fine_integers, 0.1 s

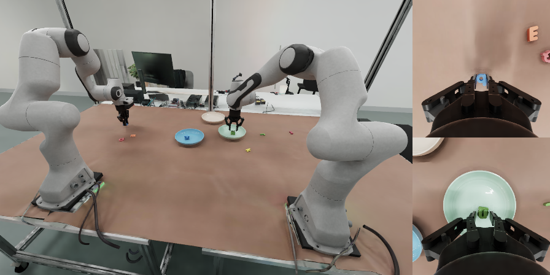R 596 -196 52, 0 -1 -100, 3 -100 1, 36. L 577 621 39, 0 0 -100, -100 -8 0, 22. Camera -470 -168 625, 84 13 -53, 16 -99 0
59554,-19606,5184,31362,475,17,3599,57702,62133,3891,23070,-21313,51,2240

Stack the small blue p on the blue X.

59537,-20025,6403,31363,-620,27,3597,56907,59123,5198,23078,-21319,-29,2
